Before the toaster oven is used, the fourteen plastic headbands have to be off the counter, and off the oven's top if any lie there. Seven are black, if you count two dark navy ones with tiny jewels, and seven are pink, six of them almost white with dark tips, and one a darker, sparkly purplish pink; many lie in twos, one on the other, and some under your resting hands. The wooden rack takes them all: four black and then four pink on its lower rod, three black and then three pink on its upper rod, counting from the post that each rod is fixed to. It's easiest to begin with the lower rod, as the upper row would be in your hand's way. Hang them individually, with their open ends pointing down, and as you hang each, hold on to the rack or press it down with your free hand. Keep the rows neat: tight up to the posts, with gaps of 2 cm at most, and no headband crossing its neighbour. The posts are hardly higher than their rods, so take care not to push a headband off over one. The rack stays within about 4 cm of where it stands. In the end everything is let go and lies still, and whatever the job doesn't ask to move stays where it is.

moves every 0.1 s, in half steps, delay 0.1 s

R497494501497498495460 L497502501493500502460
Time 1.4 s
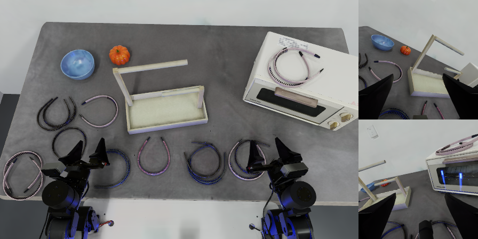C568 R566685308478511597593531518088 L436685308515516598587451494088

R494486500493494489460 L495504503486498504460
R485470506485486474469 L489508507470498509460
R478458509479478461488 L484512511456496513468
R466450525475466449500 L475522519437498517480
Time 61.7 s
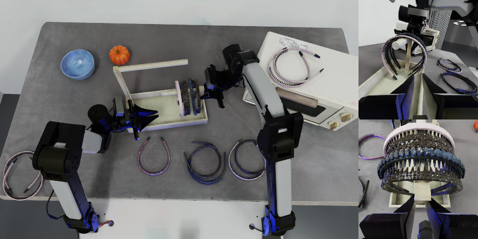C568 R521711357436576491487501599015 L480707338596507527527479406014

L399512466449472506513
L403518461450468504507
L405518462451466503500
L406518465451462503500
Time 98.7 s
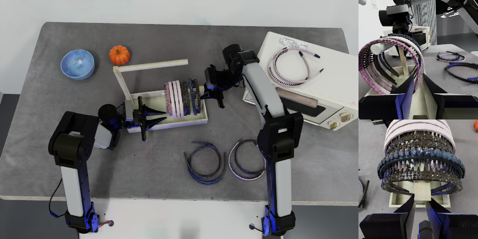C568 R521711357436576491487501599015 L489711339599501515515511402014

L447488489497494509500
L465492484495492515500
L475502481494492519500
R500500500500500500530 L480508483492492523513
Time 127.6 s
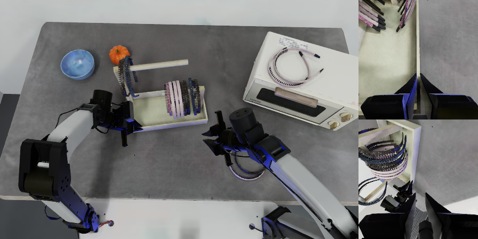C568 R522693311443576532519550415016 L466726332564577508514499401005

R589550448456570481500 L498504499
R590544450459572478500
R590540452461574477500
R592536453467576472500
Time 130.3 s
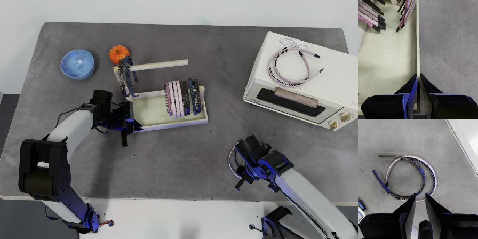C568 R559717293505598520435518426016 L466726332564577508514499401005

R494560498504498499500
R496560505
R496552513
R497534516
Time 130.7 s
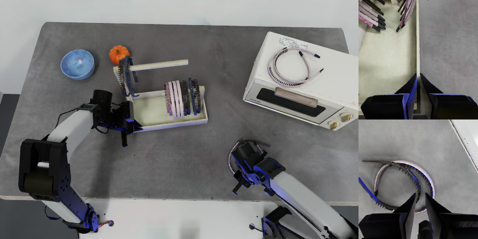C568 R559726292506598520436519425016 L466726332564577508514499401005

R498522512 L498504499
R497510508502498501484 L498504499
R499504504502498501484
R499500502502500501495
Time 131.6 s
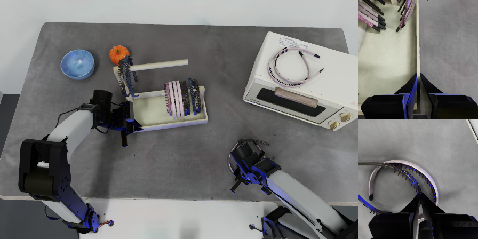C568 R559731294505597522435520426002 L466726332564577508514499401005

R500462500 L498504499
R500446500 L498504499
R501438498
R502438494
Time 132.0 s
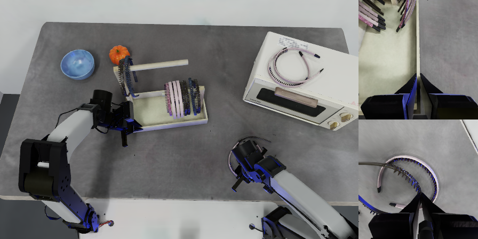C568 R559723295505597523435520426002 L466726332564577508514499401005

R502454494 L498504499
R504470495
R504486495
R501492498
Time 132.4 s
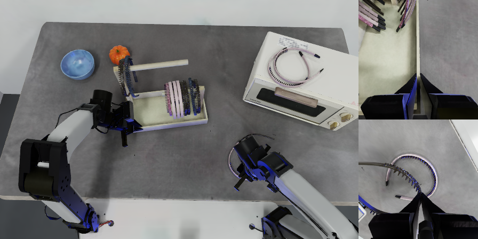C568 R559716294505597522436520426002 L466726332564577508514499401005

hold
hold
hold
hold
hold
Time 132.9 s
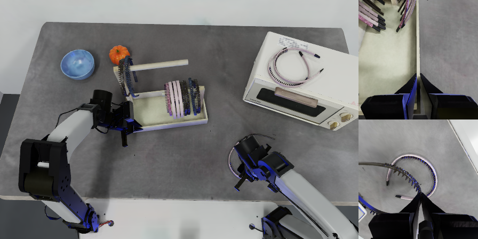C568 R559715294506597522436520426002 L466726332564577508514499401005

hold
hold
R500498506503494497498
R498494512504488495498
R495486528513474487498
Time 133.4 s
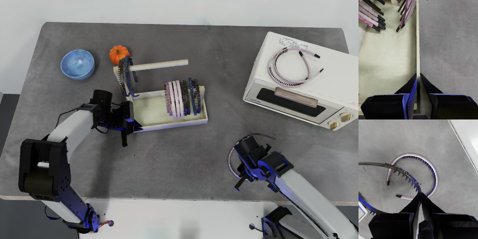C568 R559715294506597522437521425002 L466726332564577508514499401005

R493480540519464481498
R490470556527452471498
R485460565531442464498
R480454571533438458498
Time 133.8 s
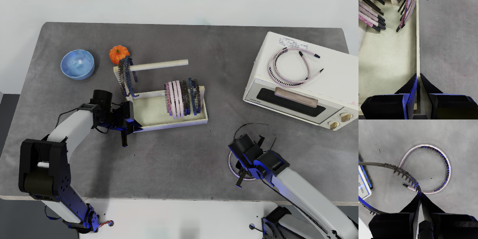C568 R557711302512593536460538416002 L466726332564577508514499401005

R476450572534438456498
R473448573534438454498
R470444572535438453498
R468442571536442449498
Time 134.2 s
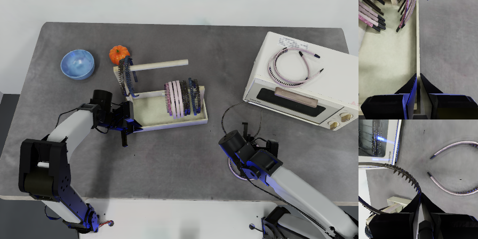C568 R553702314516579559505559419002 L466726332564577508514499401005

R468440571537444445498
R466438569535448444498
R466440564534450444498
R463442559532454443498 L498504499
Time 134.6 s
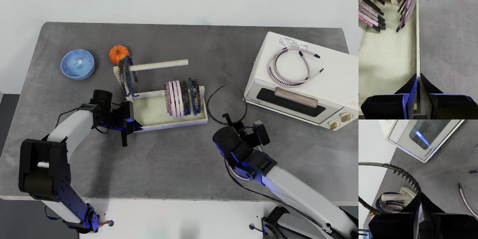C568 R547694325515562577545565439002 L466726332564577508514499401005

R462440557532458443498
R461440554534460444498
R461438552533462446498
R462438551534464444498
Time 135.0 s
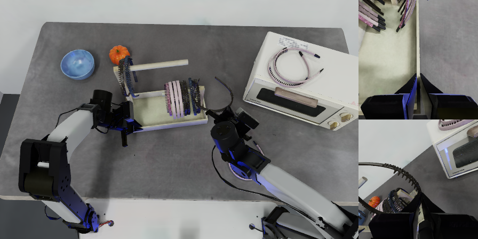C568 R540684335509542590579553468002 L466726332564577508514499401005

R460438550534466442498
R456442551537466441498
R454442550539466439498 L498504499
R452442549542466436498
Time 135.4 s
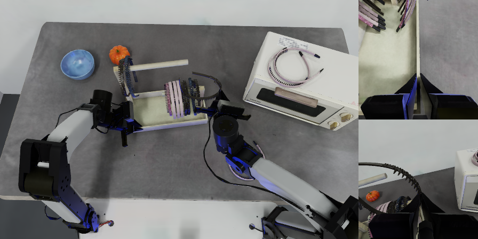C568 R533675345500523597597525494002 L466726332564577508514499401005

R453442547545468435498
R451442545547470434498
R450442542551472435498
R447444537553474436498
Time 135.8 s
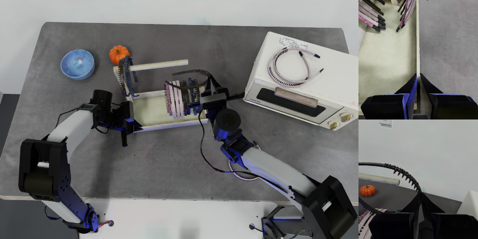C568 R524667355483500599596478516002 L466726332564577508514499401005

R448448535553476436498
R446452530554476438498
R445458526556476439498
R441468512556476439498 L498504499
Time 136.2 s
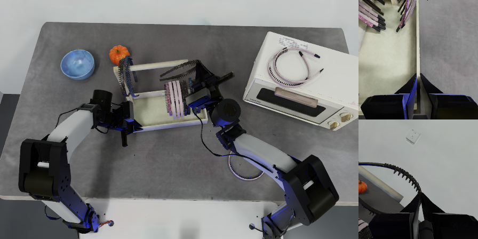C568 R515660363464482592576438517002 L466726332564577508514499401005

R439474501558476439498
R433480480558474439498
R432486465556470441498
R430492451549468447498
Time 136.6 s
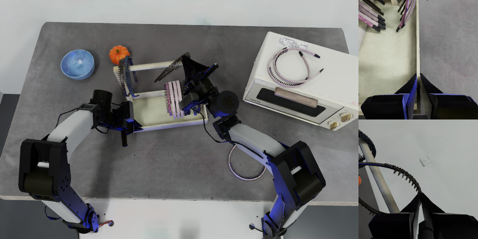C568 R503656363441472576545411503002 L466726332564577508514499401005

R434498446546470452498
R434510453542470455498
R432516458542468457498
R430528470544466458498
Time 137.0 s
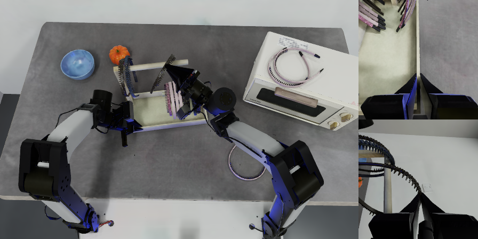C568 R491656354420475554519403483002 L466726332564577508514499401005

R425536479544464456498
R424550494546460456498
R425560502547456459498 L498504499
R439566505542460468498 L498504499
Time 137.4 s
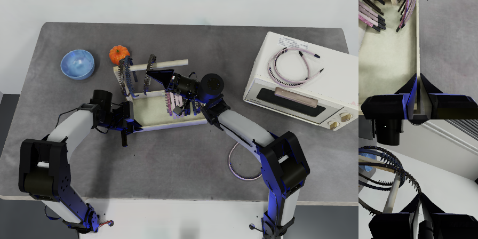C568 R476661352405487528501409459002 L466726332564577508514499401005

R454560504535464476498
R469542498523476487498
R476532496515484492498
R487518496509492497498
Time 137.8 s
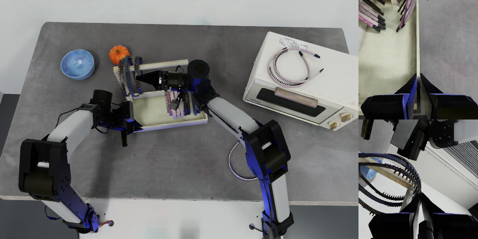C568 R468670353400497508498418443002 L466726332564577508514499401005

R493512496504494499498
R499506496
R499506497
R499506497 L498504499
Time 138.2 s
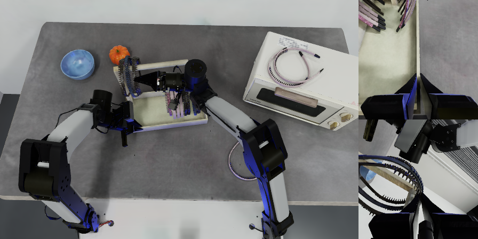C568 R467672353400498506498419442002 L466726332564577508514499401005

R501506498
hold
hold
hold
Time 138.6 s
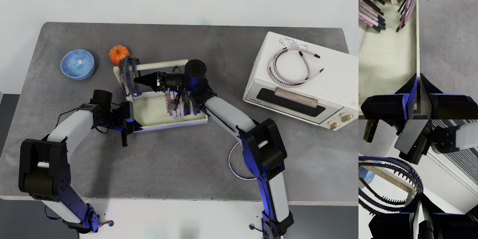C568 R467672353400497505499419441002 L466726332564577508514499401005

hold
hold
L498504499
R500500500500500500514
R500500500500500500513
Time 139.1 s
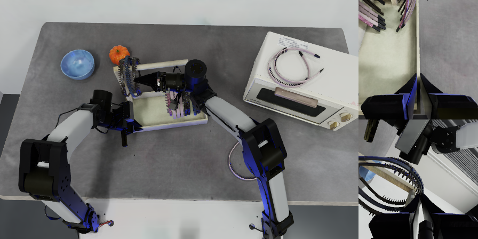C568 R467672353400497505500419441002 L466726332564577508514499401005

R500500500500500500510
hold
hold
hold
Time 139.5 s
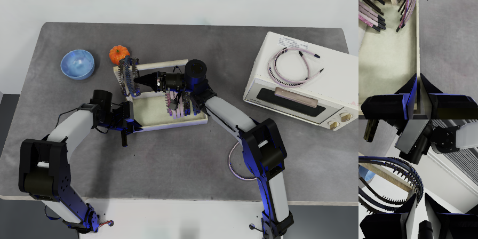C568 R467672353400497505500419441014 L466726332564577508514499401005

hold
R511502499
R523502499
R544498500
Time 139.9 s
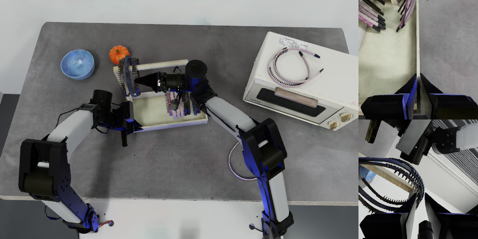C568 R468673353400498505499419441014 L466726332564577508514499401005

R558488496502502501500
R564480492499508496500
R563478487497512491500 L498504499
R567480476496518482500 L498504499
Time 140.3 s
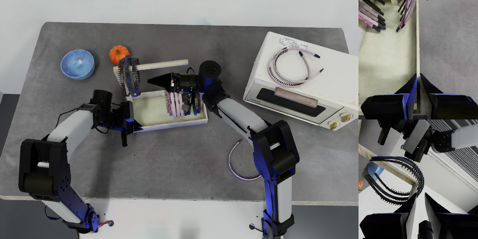C568 R479672352400500508496418443014 L466726332564577508514499401005

R576488468493522477500
R589506454488526466508
R600520441487530458508
R608540435482530452500
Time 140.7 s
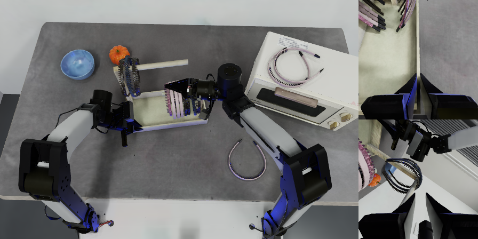C568 R494670345404517521474418449019 L466726332564577508514499401005

R610556436479528451500 L498504499
R613568439475528449500
R614570437473528449500
R615568435472526451500
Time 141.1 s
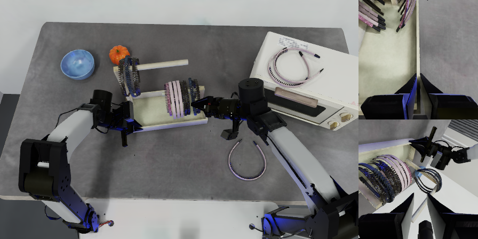C568 R515679333419548534442425468022 L466726332564577508514499401005

R615568433472524451500
R616566431472524451500
R618562430472522451500
R619558428472522451500
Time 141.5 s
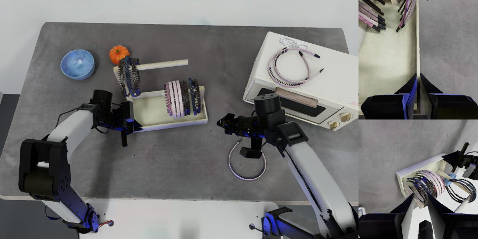C568 R534689323440572535421440489022 L466726332564577508514499401005

R619558428472522451500
R617556427472522451500
R619554428472520451500 L498504499
R610550429472518453500 L498504499
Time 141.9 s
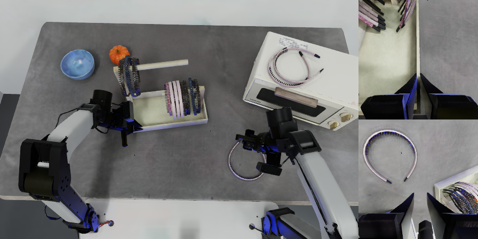C568 R559701309475593525405471513022 L466726332564577508514499401005

R601548432473514455500
R568550453481508468500
R541554472489504482500
R518544489496500492500 L498504499
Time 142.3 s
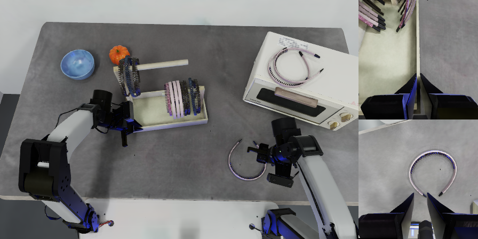C568 R574710299498599513403495524022 L466726332564577508514499401005

R509532499 L498504499
R504516501
R502504501
hold
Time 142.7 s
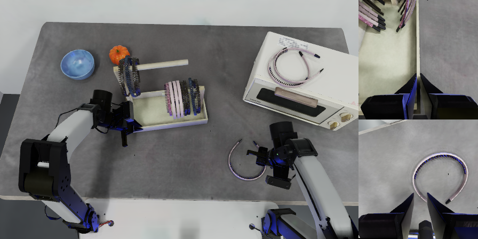C568 R576717299501599511403498525022 L466726332564577508514499401005

R501498496
R501498496 L498504499
R501498496 L498504499
R501498496
R499500496
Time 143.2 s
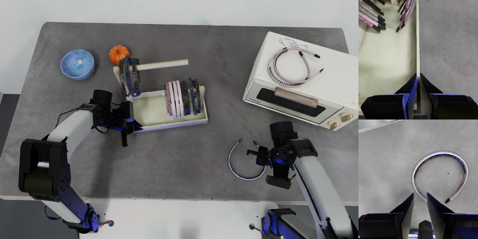C568 R576717299501599511403498525022 L466726332564577508514499401005

R499500496
hold
L498504499
hold
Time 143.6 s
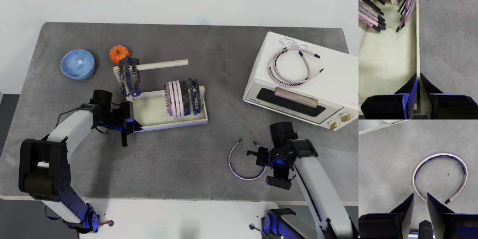C568 R576717298501599511403499524022 L466726332564577508514499401005

L498504499
R505508497
R511516497501500498500
R519538500501498496500
R522556503 L498504499
R516558508
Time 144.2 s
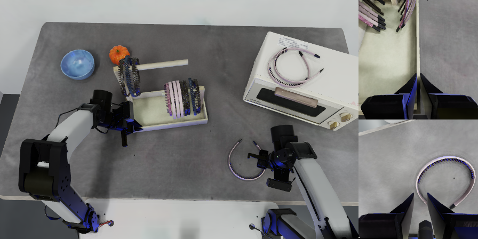C568 R579722297502599510403500524022 L466726332564577508514499401005

R508550513
R504534514 L498504499
R501522511
R500510506502498501478
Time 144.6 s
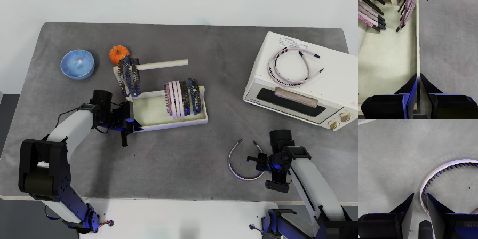C568 R580731297503599510403501523022 L466726332564577508514499401005

R501504504502498501477
R501500503500500500489
hold
hold
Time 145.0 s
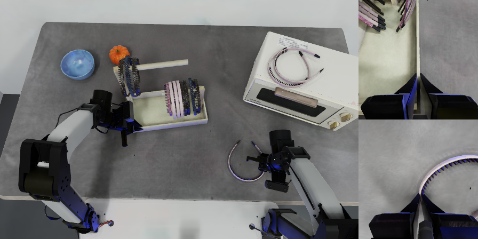C568 R580732298502599511402500522002 L466726332564577508514499401005

hold
R502492501 L498504499
R502484501
R500462500
R500444500
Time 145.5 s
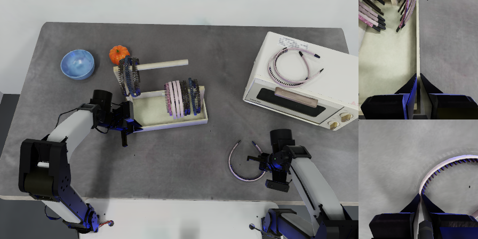C568 R580731298503599510402500522002 L466726332564577508514499401005

R501436498
R499438496
R498454493
R497468495 L498504499
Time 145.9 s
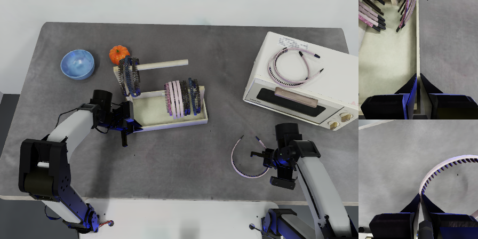C568 R580719299503599511402500522002 L466726332564577508514499401005

R499486496
R498494499
hold
hold
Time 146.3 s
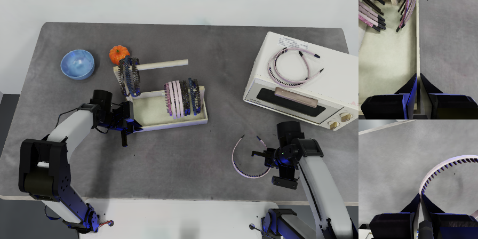C568 R580716298503599510402500522002 L466726332564577508514499401005

hold
hold
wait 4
R493496502503504505499 L498504499
R487494506503510509499
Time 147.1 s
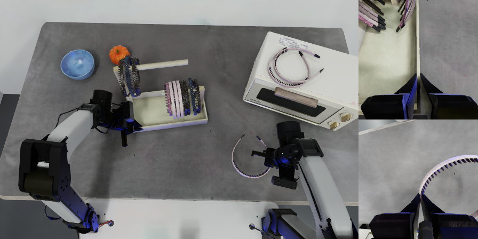C568 R580716298503599511403500523002 L466726332564577508514499401005

R466488514504524520499
R449484519502534532499
R431472523497546546499
R418464525495556553499
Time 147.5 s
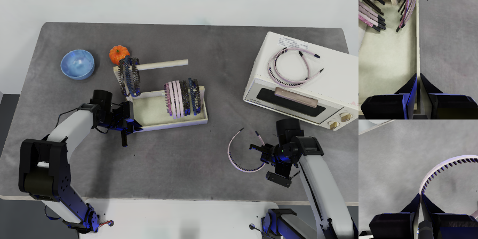C568 R576714300494599513406490534002 L466726332564577508514499401005

R411458525490560560499
R411456527486560561499
R411450533484560562499 L498504499
R411448538481560563499
